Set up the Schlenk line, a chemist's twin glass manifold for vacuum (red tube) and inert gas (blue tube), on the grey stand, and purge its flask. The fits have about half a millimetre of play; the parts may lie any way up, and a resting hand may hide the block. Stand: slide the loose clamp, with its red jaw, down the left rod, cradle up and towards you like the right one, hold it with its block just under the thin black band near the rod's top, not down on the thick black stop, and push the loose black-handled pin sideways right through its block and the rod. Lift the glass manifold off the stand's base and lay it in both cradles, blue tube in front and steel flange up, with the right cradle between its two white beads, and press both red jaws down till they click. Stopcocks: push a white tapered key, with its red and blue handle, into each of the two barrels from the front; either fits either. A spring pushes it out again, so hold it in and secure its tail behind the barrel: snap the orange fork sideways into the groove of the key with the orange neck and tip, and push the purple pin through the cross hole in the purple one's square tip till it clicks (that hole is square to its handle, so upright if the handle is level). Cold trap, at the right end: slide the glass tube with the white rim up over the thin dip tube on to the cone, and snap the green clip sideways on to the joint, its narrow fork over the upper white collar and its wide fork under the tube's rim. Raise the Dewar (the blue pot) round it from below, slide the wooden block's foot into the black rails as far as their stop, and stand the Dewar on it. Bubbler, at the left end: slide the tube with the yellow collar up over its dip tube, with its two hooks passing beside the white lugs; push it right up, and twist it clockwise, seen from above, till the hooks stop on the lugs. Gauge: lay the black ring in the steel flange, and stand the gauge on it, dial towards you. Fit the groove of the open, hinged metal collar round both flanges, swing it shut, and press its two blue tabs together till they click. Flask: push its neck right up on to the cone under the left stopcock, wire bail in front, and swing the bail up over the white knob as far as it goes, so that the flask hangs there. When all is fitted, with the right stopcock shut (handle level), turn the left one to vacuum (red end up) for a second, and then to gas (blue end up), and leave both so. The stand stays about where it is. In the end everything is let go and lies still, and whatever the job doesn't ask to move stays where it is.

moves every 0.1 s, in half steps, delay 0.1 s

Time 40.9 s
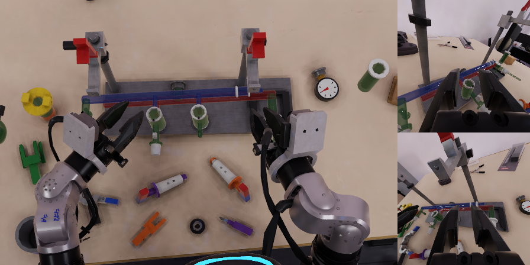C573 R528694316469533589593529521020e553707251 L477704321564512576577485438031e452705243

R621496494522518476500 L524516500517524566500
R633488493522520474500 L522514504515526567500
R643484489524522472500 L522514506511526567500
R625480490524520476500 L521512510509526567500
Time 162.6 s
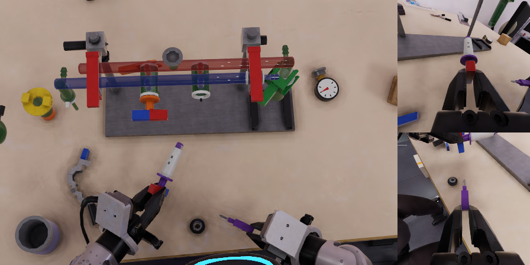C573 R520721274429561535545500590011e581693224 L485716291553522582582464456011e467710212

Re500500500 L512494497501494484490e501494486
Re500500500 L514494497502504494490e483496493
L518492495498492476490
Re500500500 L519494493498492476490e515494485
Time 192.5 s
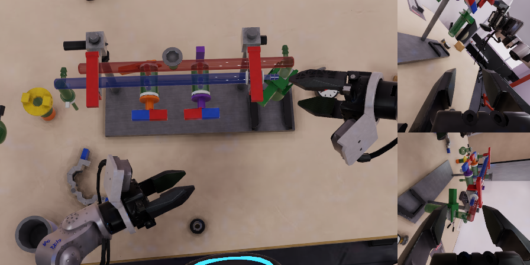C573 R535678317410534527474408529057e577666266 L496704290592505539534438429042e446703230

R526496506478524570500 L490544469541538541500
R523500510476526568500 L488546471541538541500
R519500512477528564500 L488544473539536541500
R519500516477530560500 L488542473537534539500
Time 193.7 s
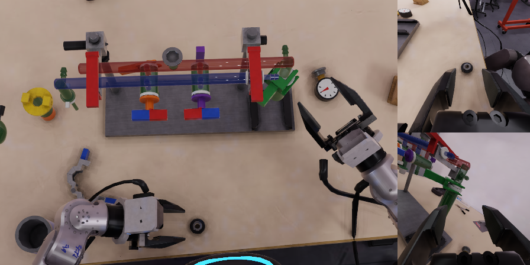C573 R545693325445482582580461545057e583682252 L494722276587549500501500400042e438696233

R514542523457550541500 L493498507
R514544523457550537500 L493496507
R514548521453550532500 L491498507
R512548521451548530500 L491498507
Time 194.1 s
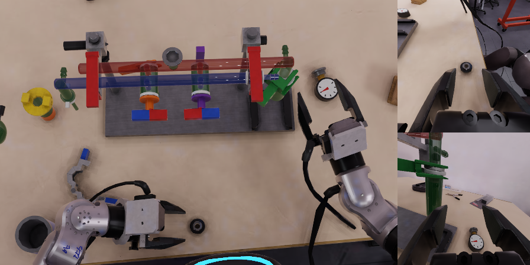C573 R547701329476496597597489524057e582684252 L494722276587550500500500400042e438696233

R513546517454546528500 L493498507
R513544515454544524500 L494500506
R519542514452544522500 L496500502
R521544514448544520500e476512528
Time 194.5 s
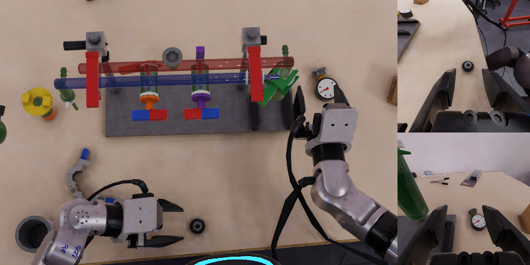C573 R550709333502523597600506496057e578685256 L493722277587550502502501400042e438696233

R523548510444546520500e471510532
R531546509443546515500
R532534505453536512500
R526532500461528509500
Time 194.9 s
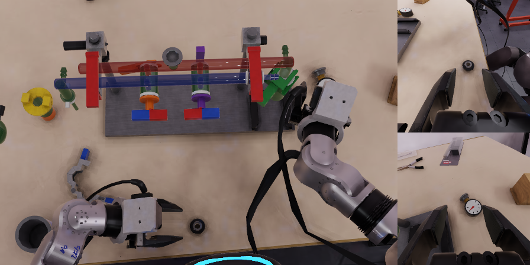C573 R554718334523554581594509468057e574686262 L493722277587550502502501400042e438696233

R518520499473518508500
R512512501481514507500
R508502501490508505500e490510503
R500496502e492512499
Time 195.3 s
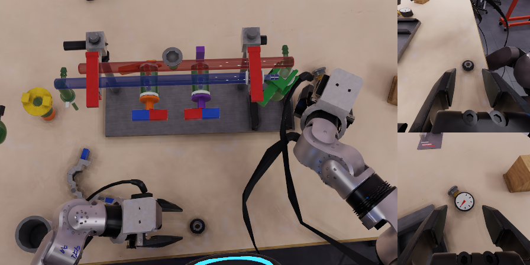C573 R557722334529566570590506458057e571686265 L493722276587550502502501400042e438695233

R500490504
R504486504
R500490502
R500490502
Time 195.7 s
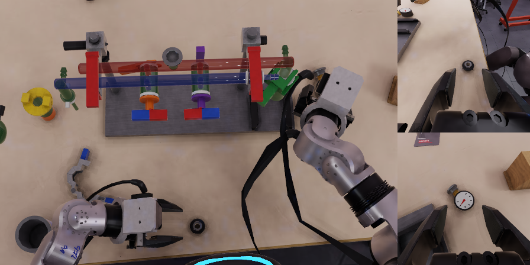C573 R557722334528566569590506457057e570687265 L493722276587550502502501400042e438695233

R498492502
R500494502
hold
hold
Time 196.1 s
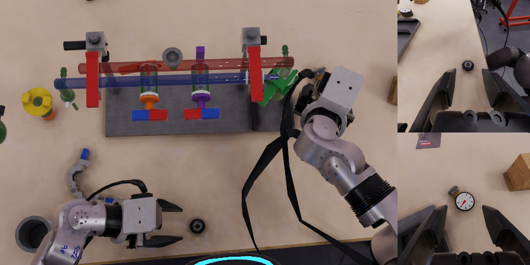C573 R557721334528565570590507458057e570687265 L493722276587550502502501400042e438696233

hold
R503516508 L512514501
R507528517500500498500 L522524502498500500500
R511534519 L524532502
R505522514 L514524501
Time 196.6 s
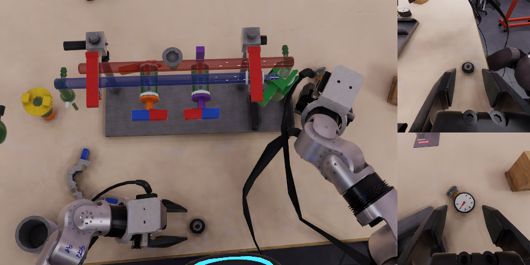C573 R557724336528566570590507457057e570688266 L495724276587549501501500400042e439697233

R505516512 L512520501
R501514512 L514518501
R501516512e484512505 L516518501
R501516512e484512503 L512516501
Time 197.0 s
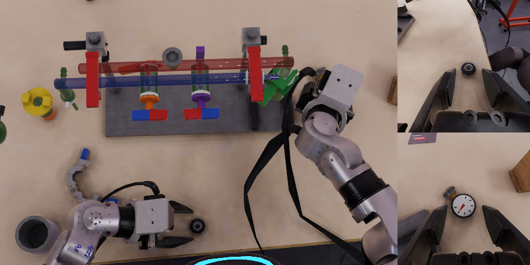C573 R558727338529565570590506457057e568688266 L498727276587549501502500400042e441699234

R501512508 L510512501
R506510506 L510514501
R501512508 L512514501
R499512508 L510514501
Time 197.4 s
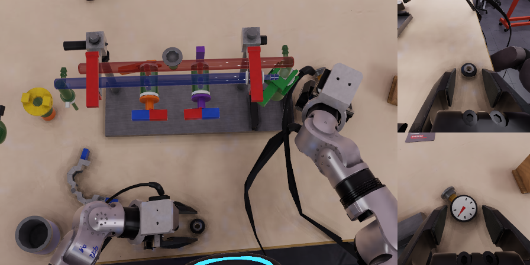C573 R559729339529565570590506457057e566690267 L499729276587550501502500400042e442700234

R498506506 L508508501
R496502504 L504504500
R494500504 L504502500
R496500502 L504502500
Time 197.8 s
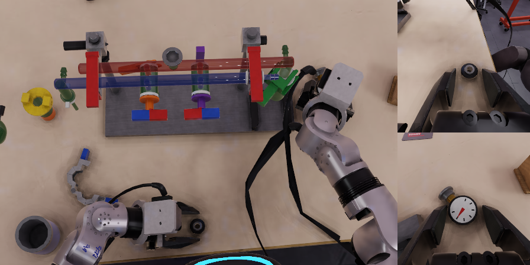C573 R560730340529565570590506457057e565690267 L500730277587550501502500400042e443700235

R494500504 L504502500
R496500502
hold
R498500500500500498460 L500502500500500500460
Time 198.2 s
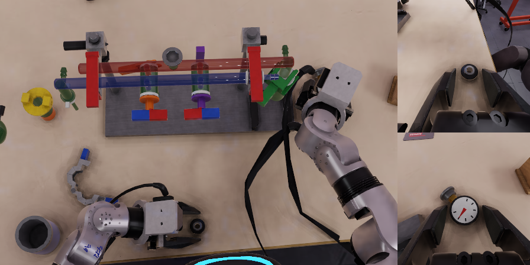C573 R559730340529565570590506457057e565690267 L500730277587550501501500400042e443700235

R498500500500500500460 L500500500500500500460
R500500500500500500460 L500500500500500498474
R500500500500500500460 L500500500500502498476
R500500500500500500460 L500500500500500500476
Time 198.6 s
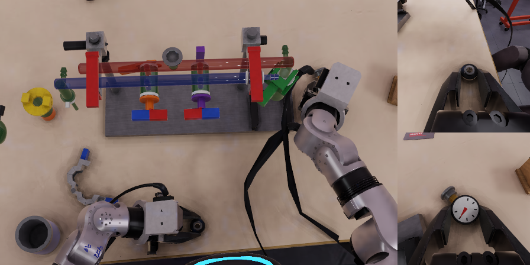C573 R559731340529565570590506457042e565690267 L501730277587550501501500400025e443700235

R500500500500500500460 L500500500498500500476
hold
hold
hold
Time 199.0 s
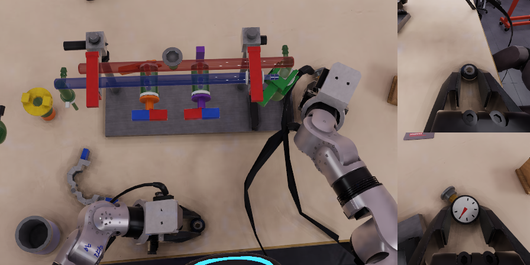C573 R559731340529565570590506457042e565690267 L501731277587550501501500400025e443700235

hold
R500484500 L500484500
R500468500 L500468500
R498448500 L502446500
R496436500 L502434500
R496456500 L502452500
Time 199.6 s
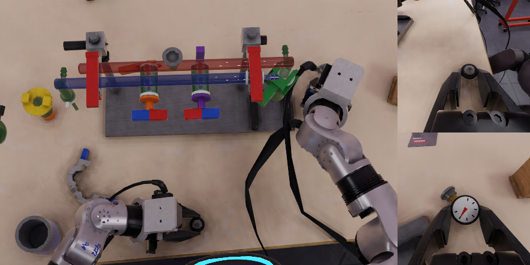C573 R559725340530565570590504457042e566688268 L500725277587550501501499400025e441699235

R494480500 L502476500
R498496500 L500492502
R500496500 L500496502
R500494500 L500496502
